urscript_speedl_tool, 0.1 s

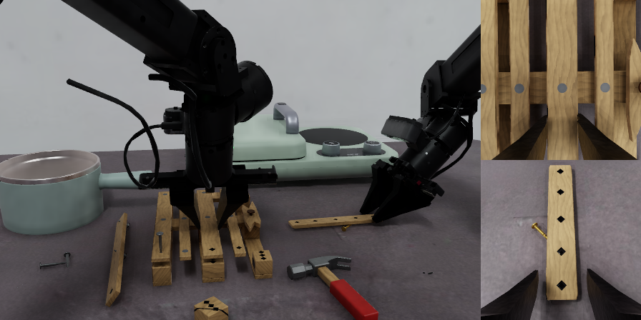R 210 301 674, -68 70 -20, -16 12 98, 40. L -42 270 573, -5 94 34, 99 0 13, 24. Camera 315, 0 30 95, 100 0 0

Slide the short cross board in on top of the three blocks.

speedl(in_tool([-0.002, 0.007, -0.001, -0.04, -0.03, 0.00]), a=5) # right
rq_move(207) # right
speedl(in_tool([0.000, 0.000, 0.000, 0.00, 0.00, 0.00]), a=5) # left
rq_move(217) # left
